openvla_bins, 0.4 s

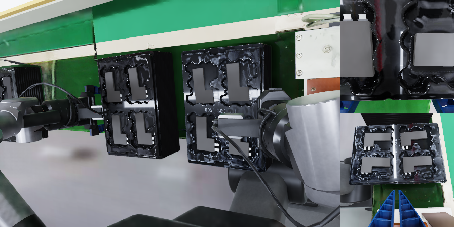R 196 5 601, 4 -12 99, -5 -99 -12, 7. L -204 -20 984, 70 -13 70, 9 99 10, 101. Camera 781, -53 13 -84

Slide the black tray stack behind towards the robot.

128 128 128 128 128 128 14 126 128 128 128 126 128 255
